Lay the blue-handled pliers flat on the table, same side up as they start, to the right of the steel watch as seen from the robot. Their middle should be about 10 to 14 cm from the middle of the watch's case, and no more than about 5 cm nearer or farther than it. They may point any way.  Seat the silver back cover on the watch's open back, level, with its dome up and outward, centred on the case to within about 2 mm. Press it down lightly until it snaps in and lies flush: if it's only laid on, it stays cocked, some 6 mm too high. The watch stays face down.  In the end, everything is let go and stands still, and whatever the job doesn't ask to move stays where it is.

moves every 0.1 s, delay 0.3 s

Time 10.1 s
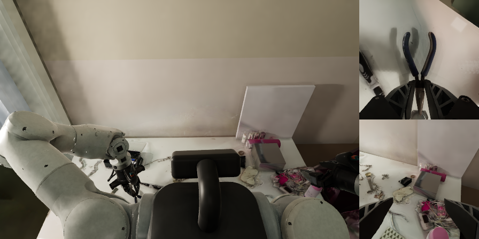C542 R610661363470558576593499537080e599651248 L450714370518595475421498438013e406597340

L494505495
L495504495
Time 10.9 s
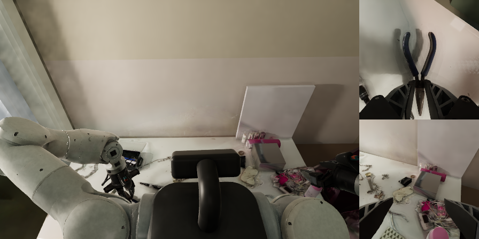C542 R610661363470558576593499537080e599651248 L445716367518595475421498438013e403598336

L497502497
L498502498
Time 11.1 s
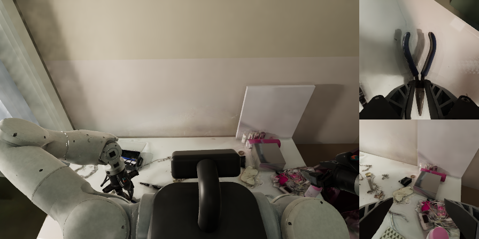C542 R610661363470558576593499537080e599651248 L444717366518595475421498438013e403598335

L499502498
L499504498
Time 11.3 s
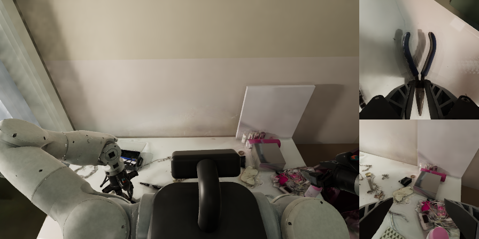C542 R610661363470558576593499537080e599651248 L444717366518595475421498438013e403598335

L499504498
L498504499
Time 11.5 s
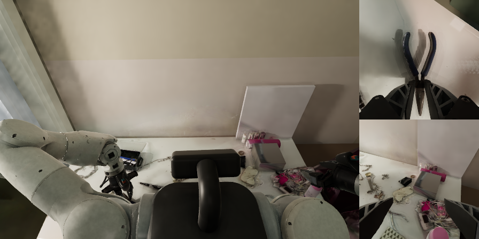C542 R610661363470558576593499537080e599651248 L444717366518595475421498438013e402598335

L498504499
L499504499
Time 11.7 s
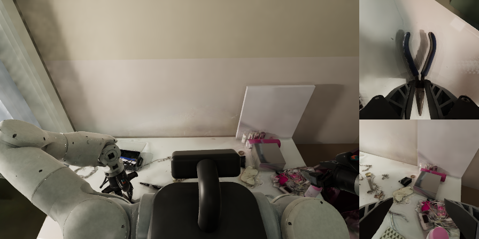C542 R610661363470558576593499537080e599651248 L444718365518595475421498438013e402599335

L499504499
L499504499
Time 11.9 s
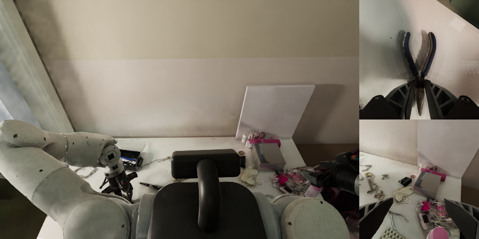C542 R610661363470558576593499537080e599651248 L443719365518595475421498438013e402599335

L499502500
hold
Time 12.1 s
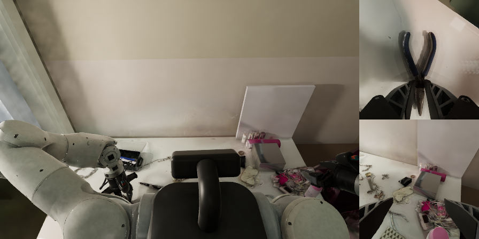C542 R610661363470558576593499537080e599651248 L443720365518595474421498438013e402600335

hold
hold
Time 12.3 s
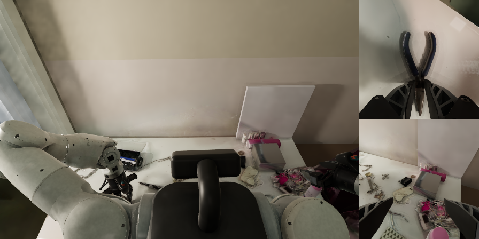C542 R610661363470558576593499537080e599651248 L443720365518595474421498438013e402600336

hold
L500500500500500500515
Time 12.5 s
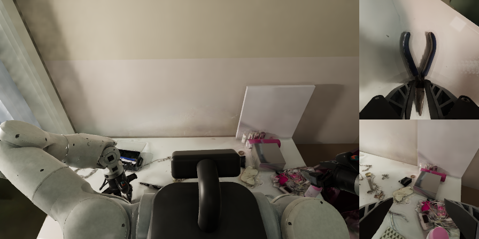C542 R610661363470558576593499537080e599651248 L443720365518595474421498438013e402600336

L500500500500500500515
L500500500500500500512
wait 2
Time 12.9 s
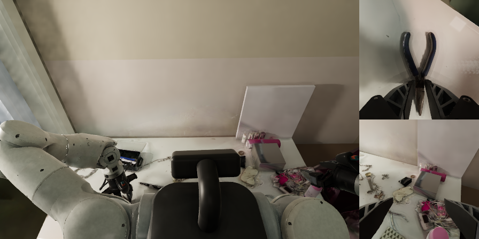C542 R610661363470558576593499537080e599651248 L443720365518595474421498438020e402600336

hold
hold
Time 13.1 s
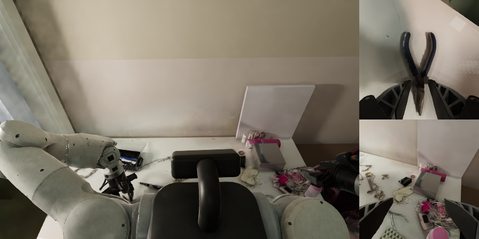C542 R610661363470558576593499537080e599651248 L443720365518595474421498438027e402600336

L500495502502501501516
L500489505504501502516
L500486506504501503509
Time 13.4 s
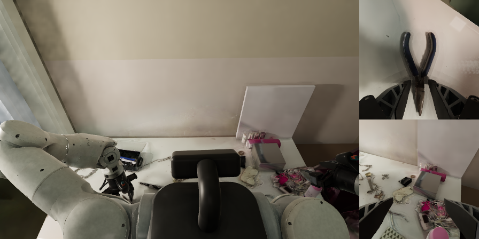C542 R610661363470558576593499537080e599651248 L443720365518595474421498438027e402600336

L499489505503501502500
L499494508504502502500
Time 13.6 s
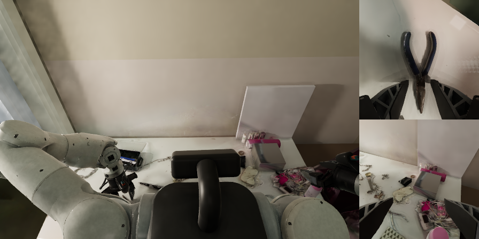C542 R610661363470558576593499537080e599651248 L443719366517596476421499439038e402599335

L498498512504502503500
L499498513505502504500
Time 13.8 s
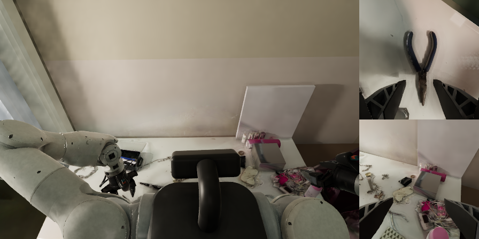C542 R610661363470558576593499537080e599651248 L443716367515597479420499440043e402598334

L498498513505502504500
L500498510504502502500
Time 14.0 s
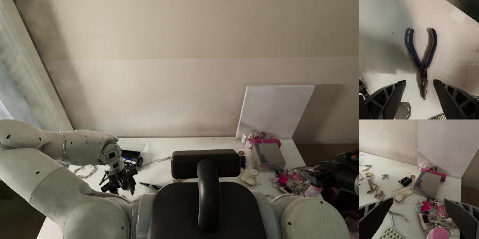C542 R610661363470558576593499537080e599651248 L442715369513597481420499441043e402597334

L500498511504501502500
L499498509503501502500
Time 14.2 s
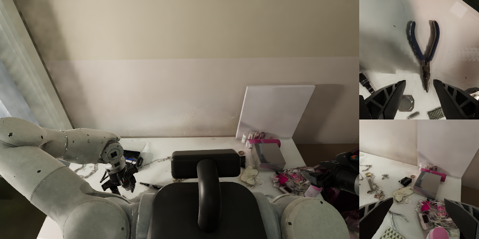C542 R610661363470558576593499537080e599651248 L442715372509598484419498442043e403596334

L500499508503501502500
L500500507503501502500
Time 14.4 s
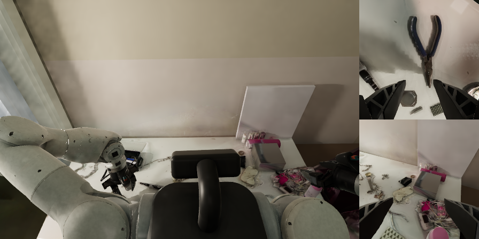C542 R610661363470558576593499537080e599651248 L441715374507599487418499443043e403596335

L500501507
L500501506502501501500
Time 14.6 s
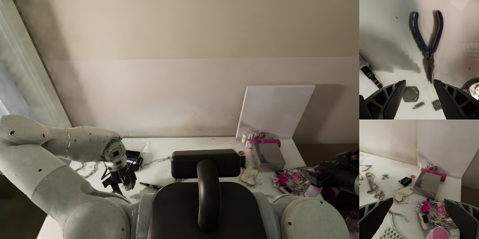C542 R610661363470558576593499537080e599651248 L441715376506599489418499443043e404595336

L499501506
L499500504502501502500
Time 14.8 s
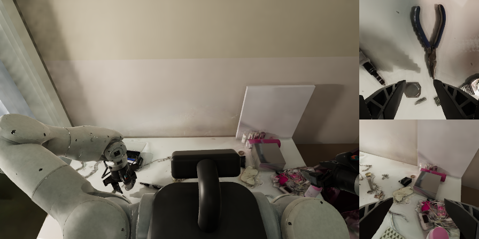C542 R610661363470558576593499537080e599651248 L441715377504599491417499444043e404595336

L499500504
L500500504501500501500
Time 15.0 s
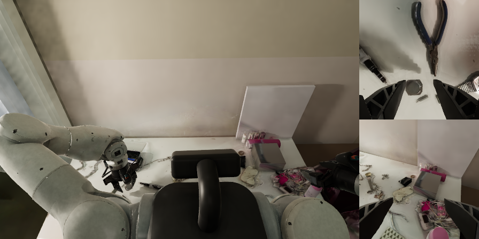C542 R610661363470558576593499537080e599651248 L441715379504600492417499445043e405595337

L500501504501500501500
L500501504502501501500
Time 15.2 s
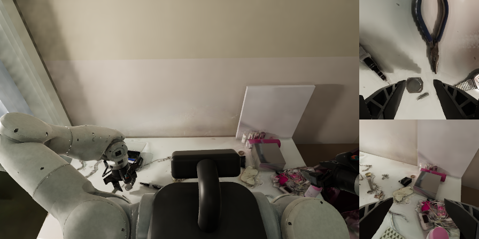C542 R610661363470558576593499537080e599651248 L441715380502600494416498445043e405595337

L500500503
L500500503
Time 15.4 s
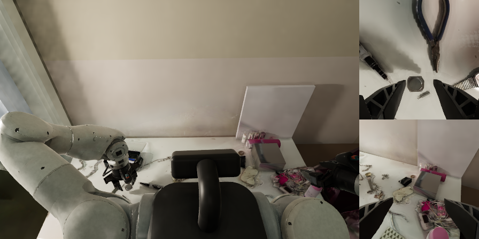C542 R610661363470558576593499537080e599651248 L441715380502600494416498445043e405595338

L500500504501500501500
L499501504502500501500
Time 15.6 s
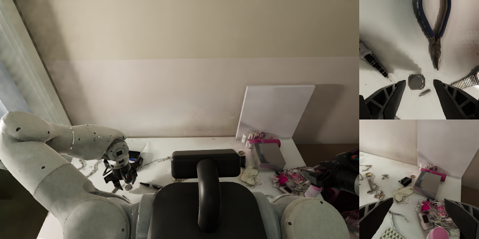C542 R610661363470558576593499537080e599651248 L440715381501600496416498446043e406595338

L500501503
L500501502501501501500
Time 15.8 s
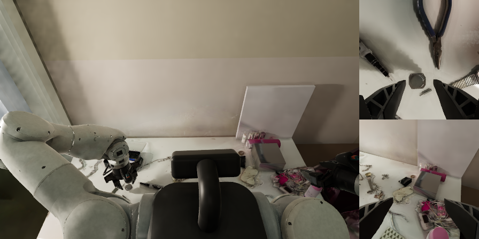C542 R610661363470558576593499537080e599651248 L440715382501600496416498446043e406595338

L500500503
L500500503501500501500
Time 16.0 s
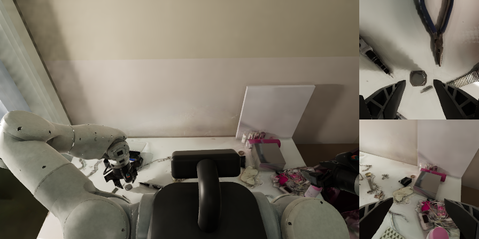C542 R610661363470558576593499537080e599651248 L440715383500600497416498446043e406595339

hold
hold
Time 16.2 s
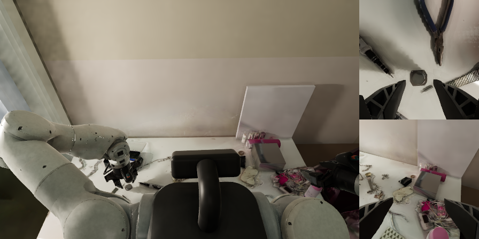C542 R610661363470558576593499537080e599651248 L440715383499600498415498447043e406595339

hold
hold
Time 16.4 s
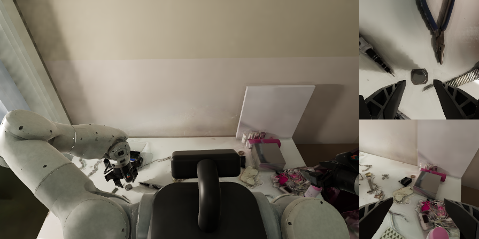C542 R610661363470558576593499537080e599651248 L440715384499600499415498447043e407595339

L500503500500500500495
L500505500500500500495
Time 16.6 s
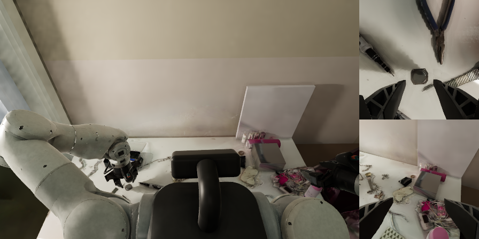C542 R610661363470558576593499537080e599651248 L440715384499600499415498447043e407595339

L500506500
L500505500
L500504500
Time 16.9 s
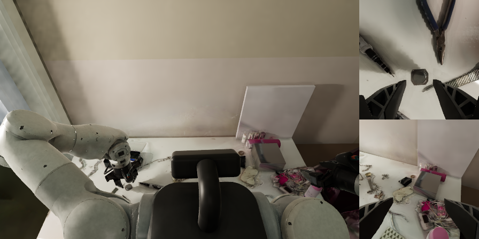C542 R610661363470558576593499537080e599651248 L440716384499600499415498447041e407595340

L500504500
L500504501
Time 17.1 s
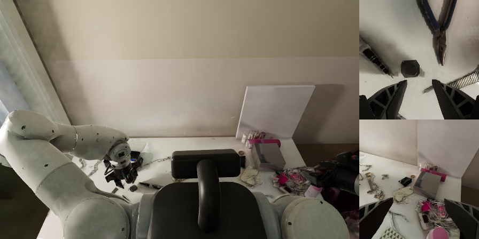C542 R610661363470558576593499537080e599651248 L440717384499600499415498447039e407596340

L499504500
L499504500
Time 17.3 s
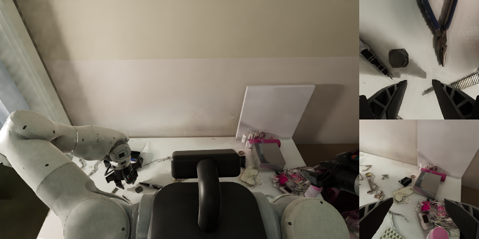C542 R610661363470558576593499537080e599651248 L440718384499600499415498447039e407596341

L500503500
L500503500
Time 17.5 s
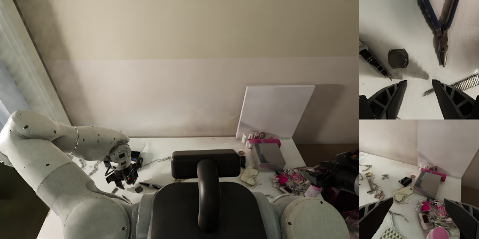C542 R610661363470558576593499537080e599651248 L440719384499600499415498447039e407597341

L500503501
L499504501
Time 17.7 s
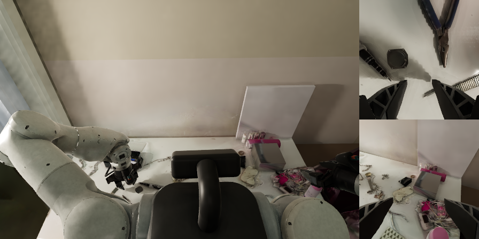C542 R610661363470558576593499537080e599651248 L440719384499600499415498447039e407597341

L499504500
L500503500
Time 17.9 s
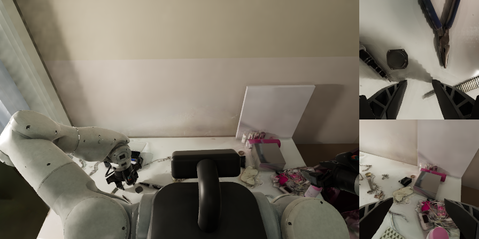C542 R610661363470558576593499537080e599651248 L440720384499600499415498447039e408597342

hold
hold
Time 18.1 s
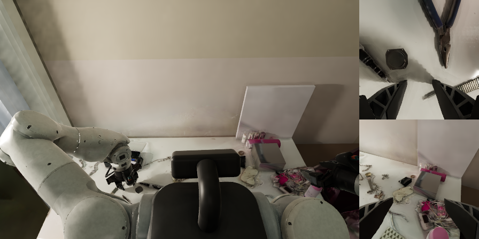C542 R610661363470558576593499537080e599651248 L440721384499600499415498447039e408598342

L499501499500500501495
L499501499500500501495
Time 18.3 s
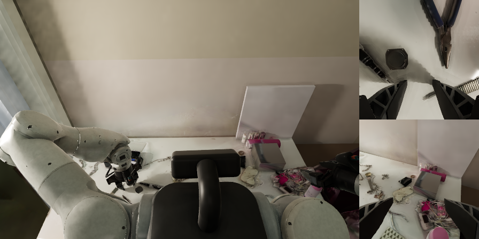C542 R610661363470558576593499537080e599651248 L441721384499600499415498447039e408598342

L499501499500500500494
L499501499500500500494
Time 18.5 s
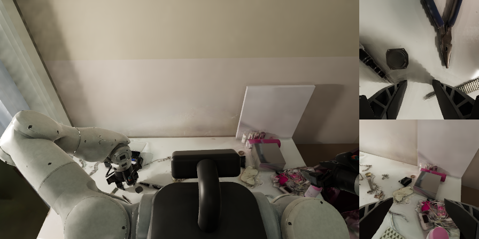C542 R610661363470558576593499537080e599651248 L441721384498600499415498447038e408598342

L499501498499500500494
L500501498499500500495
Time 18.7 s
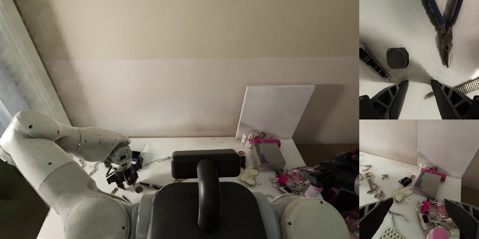C542 R610661363470558576593499537080e599651248 L441721385498600499415498447034e408598342

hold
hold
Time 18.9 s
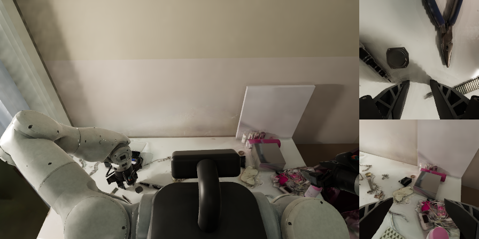C542 R610661363470558576593499537080e599651248 L441721385498600499415498447030e408598342

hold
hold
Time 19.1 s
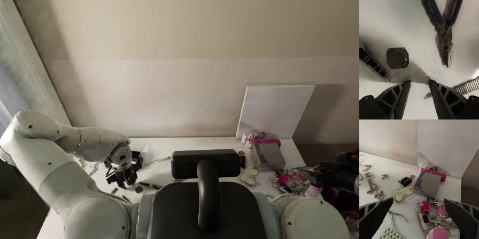C542 R610661363470558576593499537080e599651248 L441721385498600499415498447028e408598342

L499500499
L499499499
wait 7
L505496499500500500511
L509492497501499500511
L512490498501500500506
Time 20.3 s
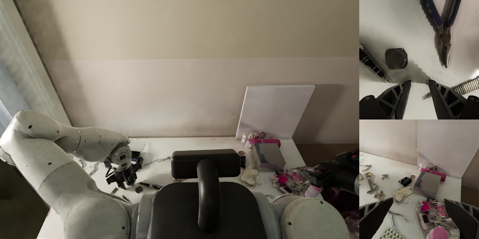C542 R610661363470558576593499537080e599651248 L440721384498600499415498447027e408598342

L511491500
L510495501
